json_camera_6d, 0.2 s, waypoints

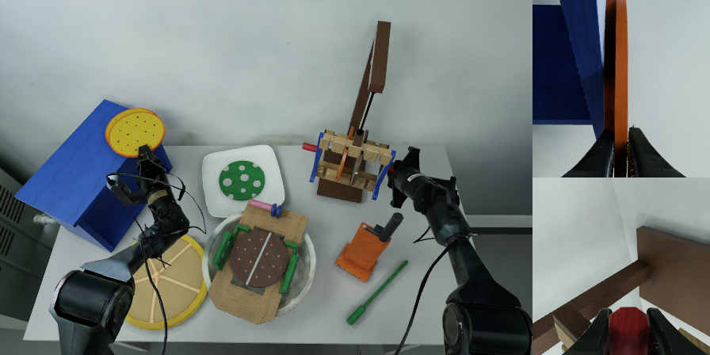R 318 -20 885, -2 -29 96, -21 94 28, 17. L -295 -62 870, -42 -78 47, -2 -51 -86, 6. Camera 944, -2 -51 -86
{"right": {"position": [0.318, -0.020, 0.885], "rotation": [0.977, 0.201, 0.076, -0.214, 0.937, 0.277], "gripper": 0.017}, "left": {"position": [-0.295, -0.062, 0.870], "rotation": [-0.909, 0.369, -0.194, -0.023, -0.509, -0.860], "gripper": 0.006}}

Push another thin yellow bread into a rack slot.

{"right": {"position": [0.318, -0.021, 0.885], "rotation": [0.976, 0.204, 0.077, -0.217, 0.938, 0.271], "gripper": 0.000}, "left": {"position": [-0.269, -0.059, 0.836], "rotation": [-0.924, 0.288, -0.253, 0.069, -0.523, -0.849], "gripper": 0.000}}
